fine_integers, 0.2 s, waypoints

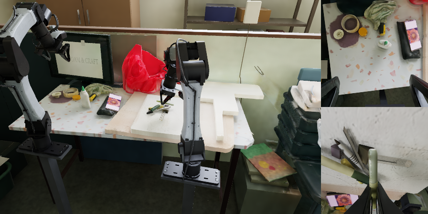R 314 -134 116, -2 28 -96, -98 -21 -5, 9. L 273 357 303, 46 -1 -89, 1 -100 1, 98. Camera -603 -332 630, 84 19 -50, 23 -97 1
31413,-13408,11625,-22714,18242,2840,919,27334,35717,30250,30434,280,7361,9820

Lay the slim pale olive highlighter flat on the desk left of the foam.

29091,-7734,11210,-24537,15889,2549,448,27342,35717,30262,30430,285,7370,9820
